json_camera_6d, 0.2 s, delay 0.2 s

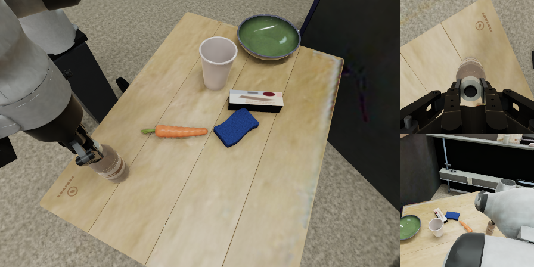R -206 28 406, -1 45 89, -61 -71 35, 26. Camera 542, 0 -45 -89
{"arm": {"position": [-0.206, 0.028, 0.406], "rotation": [-0.790, 0.543, -0.285, -0.613, -0.709, 0.348], "gripper": 0.026}}

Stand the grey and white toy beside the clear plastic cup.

{"arm": {"position": [-0.208, 0.024, 0.407], "rotation": [-0.790, 0.544, -0.283, -0.613, -0.707, 0.353], "gripper": 0.000}}
